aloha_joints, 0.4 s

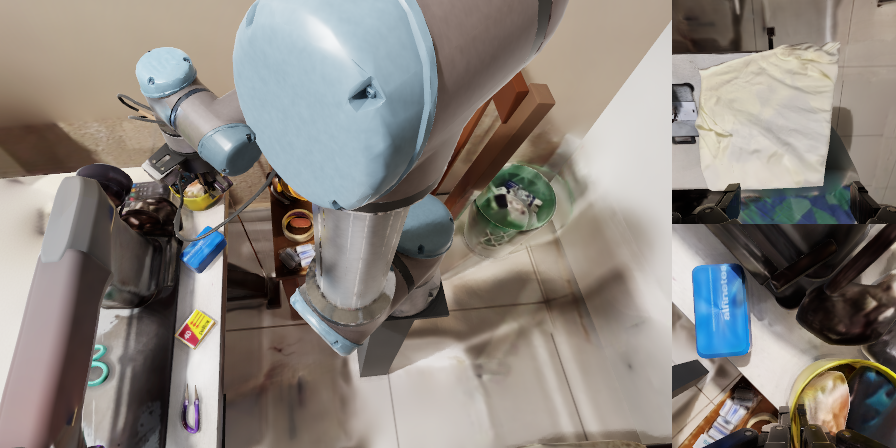R joints 39 -92 138 -141 -89 85, 343 -484 56, 5 -5 -100, 71 -70 7, 8. L joints 71 -126 113 -102 -81 -15, 376 337 413, 46 1 -89, 2 100 3, 87. Camera 142 14 765, -4 -49 -87, -99 10 -1
[1.238, -2.192, 1.965, -1.782, -1.406, -0.257, 0.99, 0.688, -1.602, 2.414, -2.458, -1.551, 1.480, 0.09]

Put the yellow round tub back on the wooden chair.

[1.238, -2.192, 1.965, -1.782, -1.406, -0.257, 0.99, 0.679, -1.661, 2.397, -2.375, -1.555, 1.472, 0.00]
